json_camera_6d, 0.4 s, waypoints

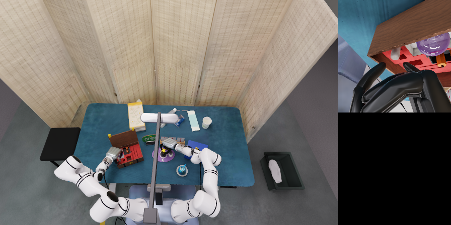R -45 306 1422, -59 77 23, -66 -63 42, 11, tips -20 105 107, -41 116 135, -43 79 93, -54 79 74, -68 84 61. L -364 344 1349, 46 65 60, 21 -74 64, 26, tips 30 95 118, 53 119 135, 49 78 87, 63 78 74, 72 83 55. Camera 1402, 2 -56 -83
{"right": {"position": [-0.045, 0.306, 1.422], "rotation": [-0.467, -0.091, -0.879, -0.660, -0.626, 0.415], "gripper": 0.011, "thumb": [-0.020, 0.105, 0.107], "index": [-0.041, 0.116, 0.135], "middle": [-0.043, 0.079, 0.093], "ring": [-0.054, 0.079, 0.074], "little": [-0.068, 0.084, 0.061]}, "left": {"position": [-0.364, 0.344, 1.349], "rotation": [-0.861, 0.169, 0.480, 0.211, -0.740, 0.639], "gripper": 0.026, "thumb": [0.030, 0.095, 0.118], "index": [0.053, 0.119, 0.135], "middle": [0.049, 0.078, 0.087], "ring": [0.063, 0.078, 0.074], "little": [0.072, 0.083, 0.055]}}

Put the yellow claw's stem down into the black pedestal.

{"right": {"position": [-0.046, 0.312, 1.431], "rotation": [-0.470, -0.086, -0.878, -0.661, -0.625, 0.416], "gripper": 0.000, "thumb": [-0.020, 0.105, 0.107], "index": [-0.041, 0.116, 0.135], "middle": [-0.043, 0.079, 0.093], "ring": [-0.054, 0.079, 0.074], "little": [-0.068, 0.084, 0.061]}, "left": {"position": [-0.364, 0.344, 1.349], "rotation": [-0.860, 0.171, 0.480, 0.209, -0.741, 0.638], "gripper": 0.023, "thumb": [0.030, 0.095, 0.118], "index": [0.053, 0.119, 0.135], "middle": [0.049, 0.078, 0.087], "ring": [0.063, 0.078, 0.074], "little": [0.072, 0.083, 0.055]}}
